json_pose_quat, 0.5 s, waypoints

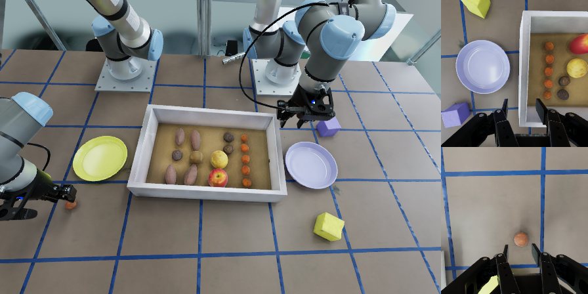R 627 -419 62, -1 0 -100, 1 -100 0, 47. L 424 287 192, 0 0 -100, -5 -100 0, 53. Camera 813 20 708, -50 6 -86, 2 100 6
{"right": {"position": [0.627, -0.419, 0.062], "rotation": [0.000, -1.000, -0.003, 0.003], "gripper": 0.047}, "left": {"position": [0.424, 0.287, 0.192], "rotation": [0.000, -1.000, 0.027, -0.001], "gripper": 0.053}}

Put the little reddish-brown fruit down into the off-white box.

{"right": {"position": [0.630, -0.423, 0.016], "rotation": [-0.002, -1.000, -0.004, 0.003], "gripper": 0.046}, "left": {"position": [0.423, 0.287, 0.192]}}
